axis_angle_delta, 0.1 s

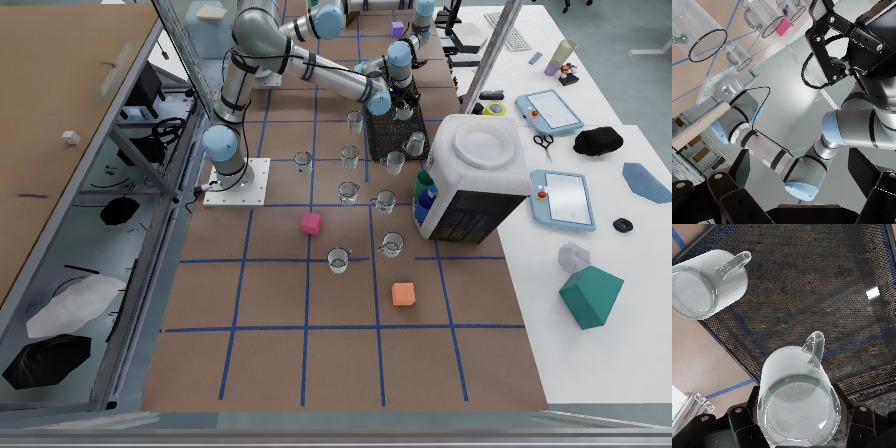R 706 -88 153, 25 30 -92, -87 49 -8, 65. L 614 20 259, -64 -77 0, 59 -49 64, 87. Camera 432 -1123 1004, -2 48 -88, 100 0 -2

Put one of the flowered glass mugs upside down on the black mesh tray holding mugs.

right position: 2.0 -0.2 -1.3; rotation: -0.24 0.56 -0.79 15.2; gripper: 2.6
left position: 0.0 0.0 0.0; rotation: 0.37 0.68 -0.64 0.1; gripper: 8.8
